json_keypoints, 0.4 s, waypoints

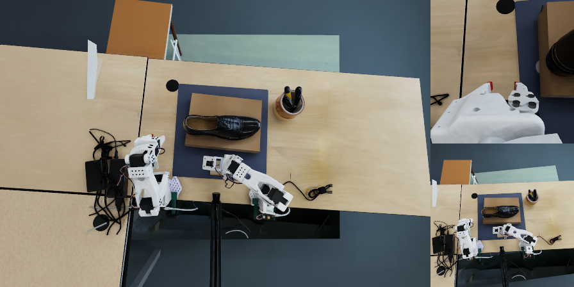R 92 -33 18, 7 8 -99, 100 -3 7, 63. L 169 210 129, 51 8 -86, 0 -100 -10, 29. Camera 89 19 681, 13 -1 -99, 7 -100 2
{"right": {"points": [83.2, -42.6, 137.2, 50.7, -32.3, 14.9, 133.6, -34.6, 20.9]}, "left": {"points": [108.1, 200.5, 231.5, 168.9, 186.1, 126.2, 169.0, 234.9, 130.9]}}

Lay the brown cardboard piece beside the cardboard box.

{"right": {"points": [86.8, -44.5, 200.1, 54.9, -32.7, 77.6, 138.6, -35.8, 84.2]}, "left": {"points": [108.0, 200.5, 231.6, 168.8, 185.5, 126.1, 168.9, 235.4, 131.0]}}
